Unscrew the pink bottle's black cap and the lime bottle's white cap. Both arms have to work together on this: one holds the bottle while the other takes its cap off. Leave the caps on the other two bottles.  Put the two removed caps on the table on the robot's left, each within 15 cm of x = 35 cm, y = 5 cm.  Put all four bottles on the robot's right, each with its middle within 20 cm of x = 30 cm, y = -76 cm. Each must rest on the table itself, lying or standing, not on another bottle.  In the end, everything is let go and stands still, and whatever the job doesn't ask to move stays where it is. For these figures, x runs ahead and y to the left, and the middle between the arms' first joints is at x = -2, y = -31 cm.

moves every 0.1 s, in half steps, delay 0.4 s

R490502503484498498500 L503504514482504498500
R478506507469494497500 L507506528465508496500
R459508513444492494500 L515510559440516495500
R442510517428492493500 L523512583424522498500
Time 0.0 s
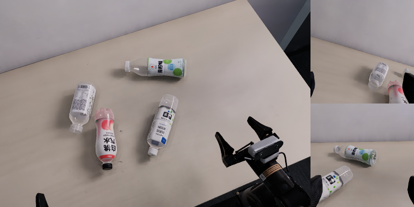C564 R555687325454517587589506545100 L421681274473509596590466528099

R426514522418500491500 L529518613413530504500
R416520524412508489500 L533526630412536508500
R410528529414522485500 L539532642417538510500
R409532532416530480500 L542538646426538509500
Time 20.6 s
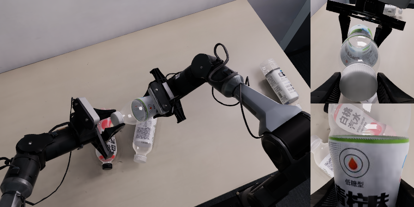C564 R496695342440579490452474584058 L478677326572545553557504418039

L500500500428458446490
L500500500406444431490
L500500500392436422490
L500500500389434419490
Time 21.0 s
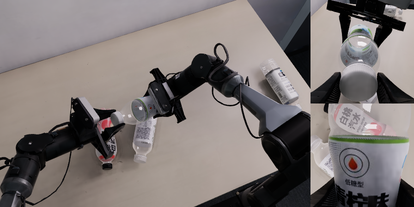C564 R496695342440579490452474584058 L478677326572545553559499419039

L501498498391436419490
L501500498393436420490
L497496497393436420490
L496496494393436420490
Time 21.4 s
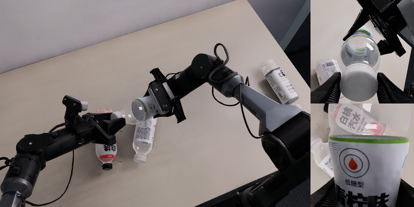C564 R496695342440579490452474584058 L477677327572545553569443455039

L496496494393436420490
L496496494393438420490
R499498497 L498498493394440422490
R499498497 L500498494398442424490
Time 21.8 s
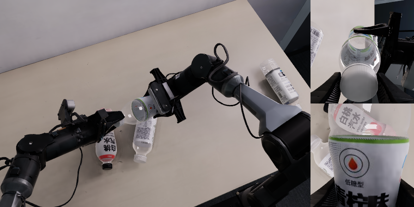C564 R496695342440579491452474584058 L476678327572544553531411532039

R499498497 L493494489431462449490
L487490484465482474490
L480486478488496491490
L474482473
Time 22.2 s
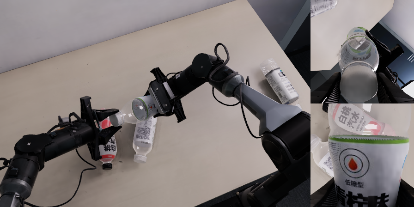C564 R496695343440579491453474584058 L475678327572544554482437575039

L480488478
R504502501 L490498481
R503502503 L499506487
R503500503 L500508487
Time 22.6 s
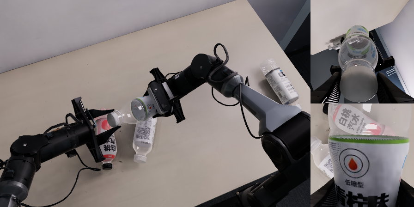C564 R495695342439579490453474584058 L473676325572543555462458583039

R503500503 L500508487
R503500503 L500508487
L500506489
L498504493
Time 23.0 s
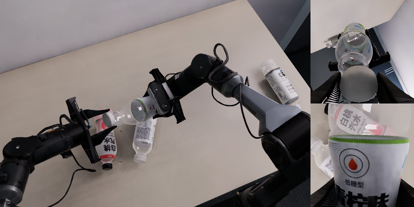C564 R495695342439579490452474584058 L471674324572543555462458582039

L499502497
hold
hold
hold
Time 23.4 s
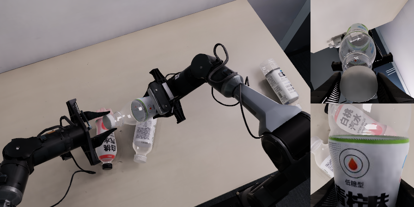C564 R496695342440579490452474584058 L472675323572544554463459583039

R526504510496512494490 L474514495503502514490
R555506518493524491490 L448526491505504525490
R600512530485546484490 L408546483505506544490
R629518537478562479490 L382560478506510558490
R649522540475574476490 L366568476503516567490
R656522541472578477490 L358570475500522570490
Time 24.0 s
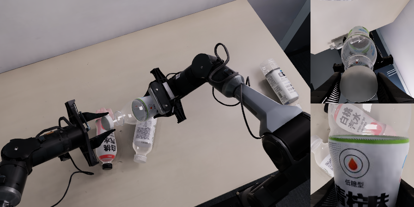C564 R497695343440580491454474585058 L469676323571546553464458584039

R658522539472582477490 L355568476493526570490
R659524537473584480490 L351570477488528568490
R659524537475584480490 L351572477482534566490
R659524537475584480490 L349572476478536564490
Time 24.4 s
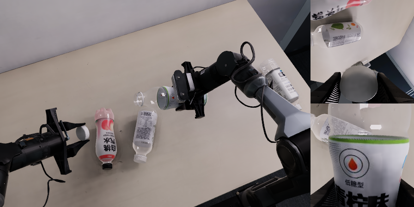C564 R522696351450586505489488599058 L447687318554568549487449585039

R659522537475586482490 L349572476473540562490
R657520541477586483490 L349570476467542560490
R657522543478584483490 L355578478463544553490
R657526543480584484490 L361586478461544547490
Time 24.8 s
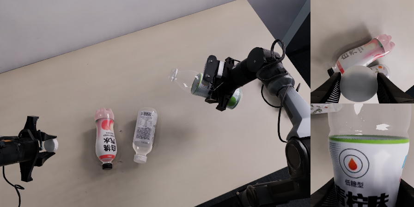C564 R545699358463592513530499595058 L425697314536586537515456589039

R646548539482576485490 L395602485469534533490
R632570534486568486490 L427612490476526523490
R590598523489546490490 L459606502489516513490
R555616518496528494490 L478602509497508508490
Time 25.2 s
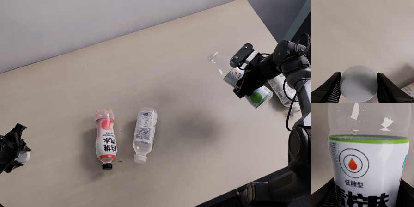C564 R572702365479596517571503570058 L402710309513598513545483588039

R526616512499512497490 L488580508500504504490
R511612504 L493560508
R506586502 L495534509
R503564503 L495518509
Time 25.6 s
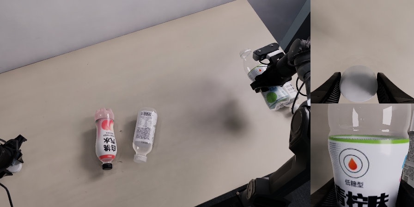C564 R591713369492599513591502542058 L392727306503600497556501583039

R503538503 L495510509
R503522503 L497508508
R502514501 L498506506
R503512499 L499504504
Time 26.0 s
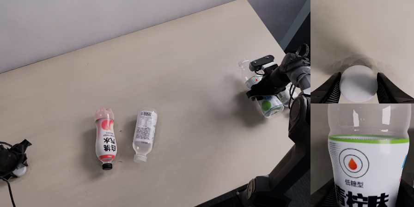C564 R593729369493599512592502539058 L391735306503600497557501582039

R501512498
R501512498
R501510498
R501508498
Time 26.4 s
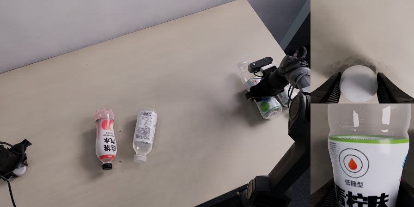C564 R593731370493599513592501539058 L390736306502600497557501582039

hold
hold
hold
hold
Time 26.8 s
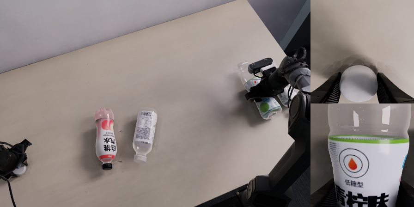C564 R593732370493599513592502539058 L390736306502600498557501582039

R500500500498500499522 L500500500500502500526
R500500500498500499522 L500500500500502500526
R500498500500500500518 L500500500500500500522
hold
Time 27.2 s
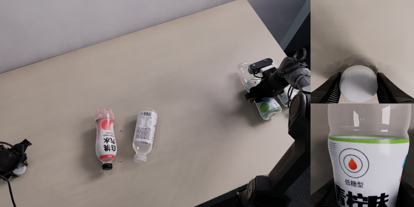C564 R593732370493599513592502538058 L390736306502600498557501582039

hold
hold
hold
R500470500 L500472500
